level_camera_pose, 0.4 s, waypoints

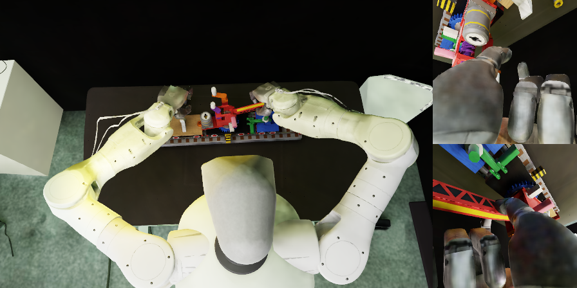R 133 1117 524, -17 98 2, 13 4 -99, 13, tips -28 -86 195, -26 -105 196, -15 -76 99, 4 -80 92, 22 -87 79. L -115 1089 530, 26 93 25, 1 -26 96, 21, tips -33 89 193, -31 116 192, -12 79 97, 5 80 91, 24 86 80. Camera 1301, -1 95 32, 100 1 0
R533779381483598502513504401013t500500500i500500500m500500500r500500500l500500500 L471772383526593525501474596021t500500500i500500500m500500500r500500500l500500500

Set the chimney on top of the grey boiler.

R533779381483598502513504401003 L466778393534592516489487599027t499498501i499502501
